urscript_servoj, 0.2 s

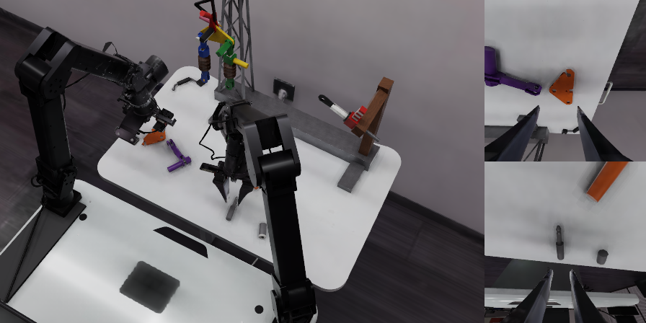R joints 46 126 88 -69 -10 32, 210 -44 64, -34 -8 -94, 21 -98 1, 27. L joints -9 98 50 -28 -1 174, 317 260 60, 19 -1 -98, 5 100 0, 58. Camera -399 -397 1233, 51 27 -82, 48 -88 0
servoj([0.8051, 2.2054, 1.5387, -1.2081, -0.1758, 0.5664]) # right
rq_move(177) # right
servoj([-0.1497, 1.7111, 0.8697, -0.4944, -0.0253, 3.0392]) # left
rq_move(87) # left

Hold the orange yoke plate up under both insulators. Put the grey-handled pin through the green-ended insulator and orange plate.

servoj([0.8569, 2.1083, 1.3489, -0.9732, -0.0988, 0.6364]) # right
rq_move(173) # right
servoj([-0.1452, 1.7158, 0.6790, -0.1728, -0.0279, 3.0463]) # left
rq_move(83) # left
